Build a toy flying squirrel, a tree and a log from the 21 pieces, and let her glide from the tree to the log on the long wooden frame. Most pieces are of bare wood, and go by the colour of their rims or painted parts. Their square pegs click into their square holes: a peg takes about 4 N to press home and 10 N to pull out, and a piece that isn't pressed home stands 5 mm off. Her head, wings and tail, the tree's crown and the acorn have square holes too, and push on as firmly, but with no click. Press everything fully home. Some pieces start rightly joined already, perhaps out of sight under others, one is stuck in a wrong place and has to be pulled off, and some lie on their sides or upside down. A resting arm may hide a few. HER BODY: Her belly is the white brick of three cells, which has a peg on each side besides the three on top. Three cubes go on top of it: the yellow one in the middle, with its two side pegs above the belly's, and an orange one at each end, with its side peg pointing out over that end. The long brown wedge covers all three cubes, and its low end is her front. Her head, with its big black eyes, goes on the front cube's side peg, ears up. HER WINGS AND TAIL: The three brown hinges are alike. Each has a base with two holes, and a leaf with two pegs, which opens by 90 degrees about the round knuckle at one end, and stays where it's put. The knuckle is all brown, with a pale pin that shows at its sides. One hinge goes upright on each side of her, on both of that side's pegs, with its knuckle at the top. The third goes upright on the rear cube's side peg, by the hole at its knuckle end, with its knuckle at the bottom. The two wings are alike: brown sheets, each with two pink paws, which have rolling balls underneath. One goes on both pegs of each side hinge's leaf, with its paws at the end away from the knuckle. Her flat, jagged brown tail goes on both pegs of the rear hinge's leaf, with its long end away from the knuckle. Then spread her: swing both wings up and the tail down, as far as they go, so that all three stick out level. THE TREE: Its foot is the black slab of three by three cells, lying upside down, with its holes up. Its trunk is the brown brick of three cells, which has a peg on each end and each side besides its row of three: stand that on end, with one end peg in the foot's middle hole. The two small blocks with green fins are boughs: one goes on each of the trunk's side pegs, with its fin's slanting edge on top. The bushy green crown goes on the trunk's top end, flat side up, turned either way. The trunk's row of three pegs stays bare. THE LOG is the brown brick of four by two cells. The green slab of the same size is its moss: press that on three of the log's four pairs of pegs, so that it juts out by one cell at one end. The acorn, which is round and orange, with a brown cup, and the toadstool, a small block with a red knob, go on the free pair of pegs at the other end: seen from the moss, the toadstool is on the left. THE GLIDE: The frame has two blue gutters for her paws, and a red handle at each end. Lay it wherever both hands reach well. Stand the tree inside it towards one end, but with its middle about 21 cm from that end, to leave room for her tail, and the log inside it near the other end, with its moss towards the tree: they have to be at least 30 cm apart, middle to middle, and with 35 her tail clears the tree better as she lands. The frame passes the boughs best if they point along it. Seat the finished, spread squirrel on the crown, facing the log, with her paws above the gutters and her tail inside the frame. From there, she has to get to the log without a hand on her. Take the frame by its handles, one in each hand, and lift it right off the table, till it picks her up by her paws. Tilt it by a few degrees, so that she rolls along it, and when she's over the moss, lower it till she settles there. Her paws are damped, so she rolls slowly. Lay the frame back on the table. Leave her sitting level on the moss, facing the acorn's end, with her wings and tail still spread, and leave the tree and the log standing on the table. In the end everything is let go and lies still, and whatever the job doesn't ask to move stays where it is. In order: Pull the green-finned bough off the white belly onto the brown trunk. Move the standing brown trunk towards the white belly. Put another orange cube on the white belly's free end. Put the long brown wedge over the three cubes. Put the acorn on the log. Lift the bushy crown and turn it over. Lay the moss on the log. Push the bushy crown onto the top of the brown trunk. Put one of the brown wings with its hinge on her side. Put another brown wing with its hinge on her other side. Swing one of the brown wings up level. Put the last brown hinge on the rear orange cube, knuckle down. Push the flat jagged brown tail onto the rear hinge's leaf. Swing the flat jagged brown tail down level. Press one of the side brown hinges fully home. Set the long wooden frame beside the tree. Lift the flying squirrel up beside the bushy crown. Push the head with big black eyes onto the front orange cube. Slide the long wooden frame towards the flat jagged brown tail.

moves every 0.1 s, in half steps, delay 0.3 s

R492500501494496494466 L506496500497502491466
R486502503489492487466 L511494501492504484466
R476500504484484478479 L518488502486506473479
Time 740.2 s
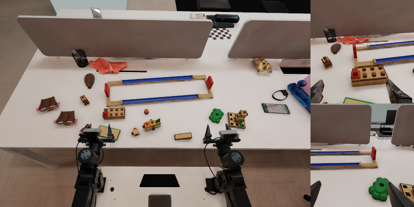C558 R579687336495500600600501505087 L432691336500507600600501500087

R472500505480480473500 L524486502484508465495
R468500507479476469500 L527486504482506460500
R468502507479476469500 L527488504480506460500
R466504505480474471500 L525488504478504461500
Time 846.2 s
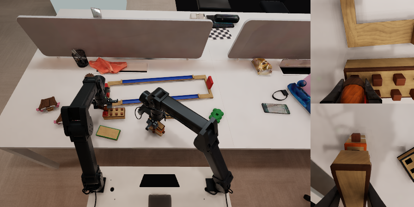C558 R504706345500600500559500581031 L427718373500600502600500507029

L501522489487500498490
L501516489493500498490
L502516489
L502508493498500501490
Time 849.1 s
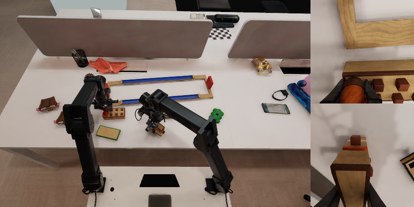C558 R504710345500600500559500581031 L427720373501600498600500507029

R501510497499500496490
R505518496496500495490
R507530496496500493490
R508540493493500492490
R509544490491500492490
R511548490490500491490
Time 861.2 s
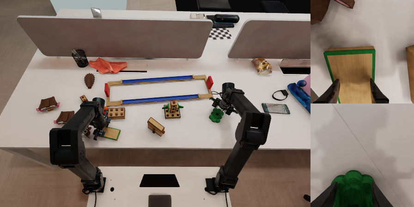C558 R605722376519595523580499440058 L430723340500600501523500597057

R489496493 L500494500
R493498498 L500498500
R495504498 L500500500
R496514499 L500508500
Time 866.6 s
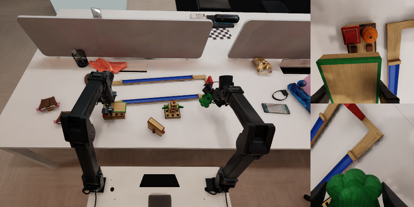C558 R581699389491582557571545446069 L442705366501600500498500600063

R455452522524500521490 L503530508
R454450520525498523490 L502516506
R449446517526498525490 L501506504
R455452516522498522490 L501504502
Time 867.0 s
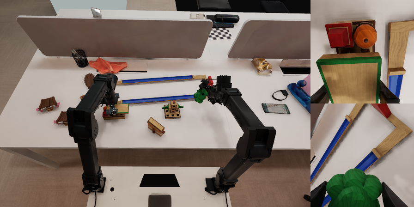C558 R571692393480571567564561454069 L443713369501600500496500600063

R450448515523496524490 L501504502
R444446511522494528490
R453452510520494523490
R451450504521492524490
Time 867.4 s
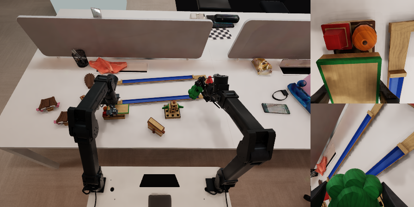C558 R562687394470561573556574461069 L443713369501600500495500600063

R444448502523490530490
R452452502519492525490
R451450498519490525490
R444450490519488530490
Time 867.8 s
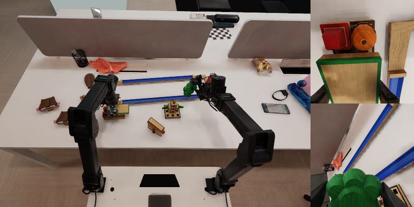C558 R551682394457549576544585471069 L443713370501600500495500600063

R453456493517488524490
R451454487517486526490
R445454481519484530490
R454462484514486523490
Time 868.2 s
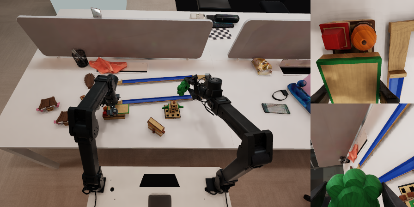C558 R542677393446538575534592479070 L443713370501600500495500600063

R454460478515484525490
R449464469514482527490
R457468473512484523490
R457470468514482523490
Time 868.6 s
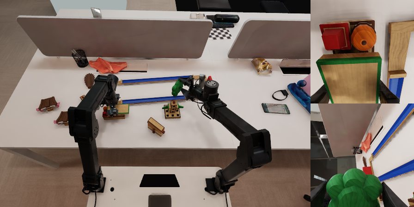C558 R533673389434523571520597487070 L443713370501600500495500600063

R455476461513480525490
R461480465509482520490
R467482465508482518490
R473488465508484518490
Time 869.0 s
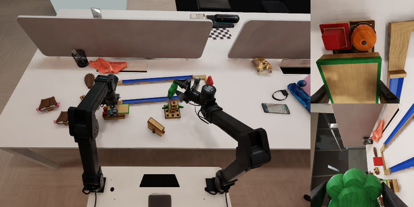C558 R523672382423511563507599492070 L443713370501600500495500600063

R472492461508484516490
R476488468509486514490
R488484483508494510490
R493490486507496508490
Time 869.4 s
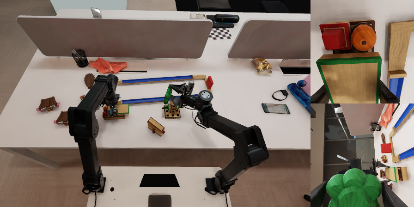C558 R517673375415503553498600493070 L443713370501600500495500600063

R495492487506496506490
R495494485506494506490
R495492487504496507490
R494494487504496507490
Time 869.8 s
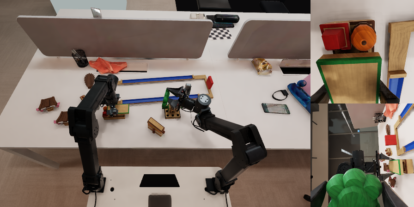C558 R514673371413498549495600493070 L443713370501600500495500600063

R494492487506496506490
R495494487506496504490
R497490491506498504490
R501490496506500504490
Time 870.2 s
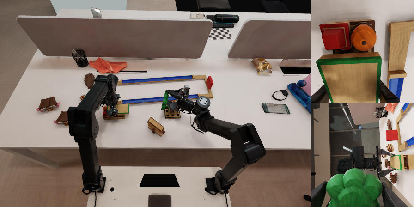C558 R513674369411497546492599493070 L443713370501600500495500600063

R502488499505500502490
R503488501
R503488501
R503488503505502502490
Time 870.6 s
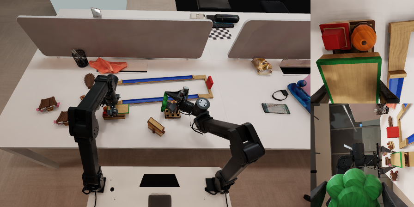C558 R512674367410495544491599493070 L443713370501600500495500600063

R503488503505502502490
R503490501
R503494501
hold
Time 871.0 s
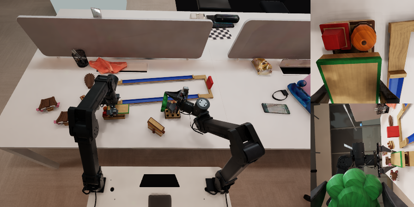C558 R512674367410495544491599494070 L443713370501600500495500600063

hold
hold
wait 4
L502502499498498501490
L504504499
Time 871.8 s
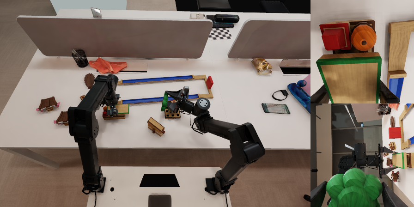C558 R512673368411494544491599495070 L443713370501600500495500600063

L504504499
L503504501
L500510500
L500512500
L500512500
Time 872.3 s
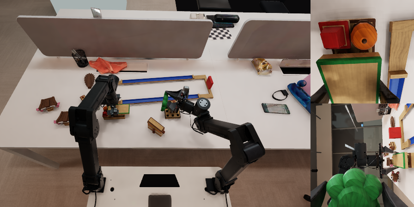C558 R512673368411494544491599495070 L444714370500600500495500600063

L500510500
L498508501
L498506501
L498506501
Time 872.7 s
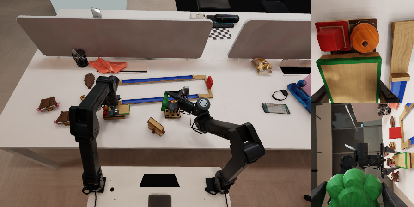C558 R512673368411494544491599495070 L444716369500600500495500600063

L497506499
L497506499
L498506501
L500508500
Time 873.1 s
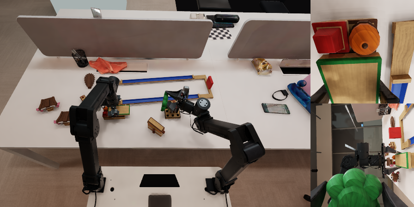C558 R512673368411494544491599495070 L444717370500600500495500600063

L500510500
L500506500
hold
hold
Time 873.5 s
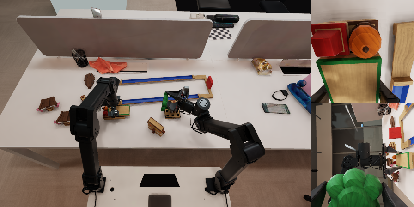C558 R512673368411494544491599495070 L444718369500600500495500600063

hold
L500514494497500499490
L498526488493500498490
L498540482489500499490
L500554475483500500490
L497562467479500501490
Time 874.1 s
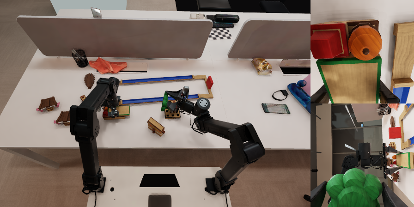C558 R512673368411494544491599495070 L444719370500600500495500600063

L498568465477500501490
L499562466479500501490
L497558467481500500490
L499526484491500499490
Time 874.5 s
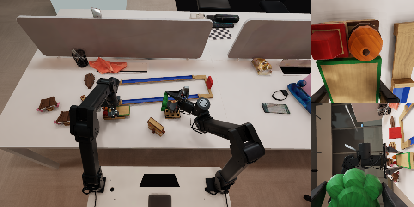C558 R512673368411494544491599495070 L444719370500600500495500600063

L500500500500500500490
L500500500
L499504498
L499504496
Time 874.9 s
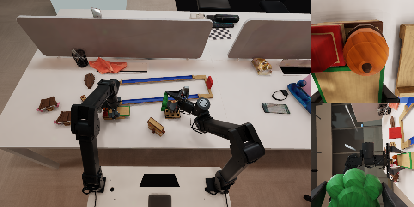C558 R512673368411494544491599495070 L444723369500600499494501600063

L499504496
L499494498502500499490
L500484500506500498490
L502486499
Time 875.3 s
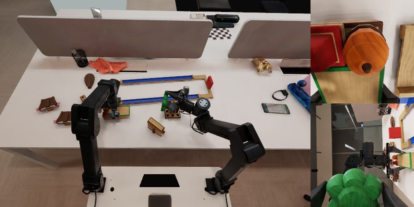C558 R512673368411494544491599495070 L444723369500600498494502600063

L502488499
L501490502
L501490502
L501490502
L501490502
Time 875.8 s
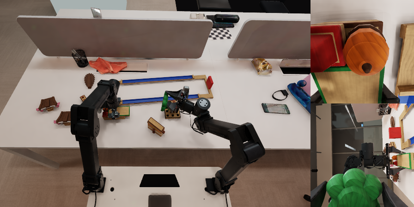C558 R512673368411494544491599495070 L444722369501600499494501600063

L499492503
L501494502
hold
hold
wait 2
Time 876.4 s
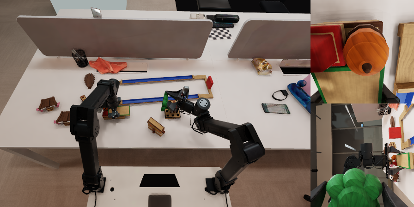C558 R512673368411494544491599495070 L444721369501600500494500600063

R482484508499496504490 L499502498500500500523
R463468517500492506490 L499504498498500501523
R443468519499486509490 L499504498498500501519
R433480521494484508490 L499508496
R434488518494484506490 L499508496
R436506516495484504490 L499496496
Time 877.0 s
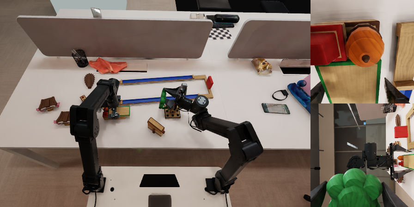C558 R507667370409489541487599496070 L444720370501600501494499600084

R433526514494484502490 L499484496
R436532511494484502490 L499478498
R445534506496486501490 L505460502505502496500
R453536505498488501490 L512442504512504492500
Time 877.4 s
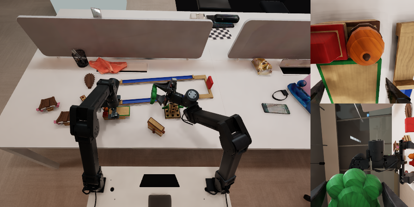C558 R494668374406487532484598492070 L444719369501600500494500600084

R471526502498492501490 L523444511523508486500
R487510498 L530460515530512483500
R497496499 L536474519534516482500
L539474522536516481500
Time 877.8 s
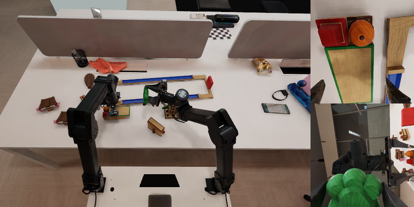C558 R486675376404488526484598487070 L445710370505600507496494600084

L539468522538518483500
L538466519538518483500
L537464517539518485500
L537462515539518485500
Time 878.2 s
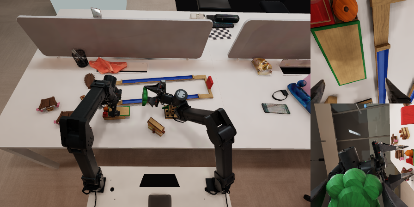C558 R485674376404487525484598488070 L451705372517595526503473596084

L537458510539520485500
L536456507540520486500
L535456503540520486500
L534454501540520488500
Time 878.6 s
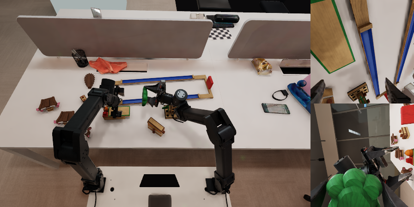C558 R485675376404487525484598488070 L457699372530585544508452587084

L535452497542520488500
L533450493542520488500
L532450487543520490500
L531448485541520490500
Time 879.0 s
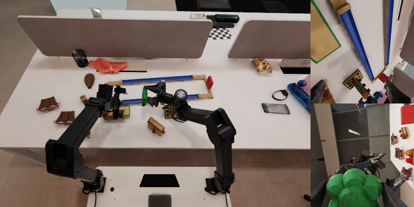C558 R485675376404487525484598488070 L463692371541570558513432573084

L531448479541522490500
L528448476544522491500
L528450471544522493500
L526452472542520494500
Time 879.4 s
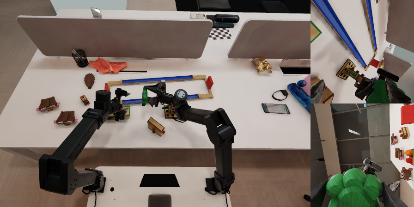C558 R485675376404487525484598488070 L467684366552553567515417554084

L517464482530514496500
L516470484526512495500
L515474482526510495500
L517474482527512497500
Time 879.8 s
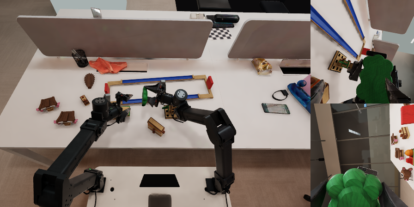C558 R485675376404487525484598488070 L471677361562536570516407533084

L514474487523510499500
L511480494516506499500
L513486500512506498500
L516488505512504498500
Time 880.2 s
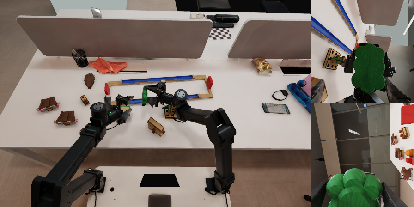C558 R485675375404487525484598488070 L473675357566526571516404521084

L519490506512506498500
L517490507512504498500
L515492507510502499500
L511492507508502499500
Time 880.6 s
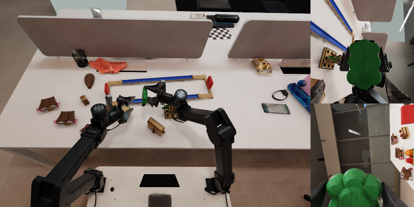C558 R485675375404487525484598488070 L475673357568522570515403516084

L504494505506500500500
L503492503
L503492503
L503492503
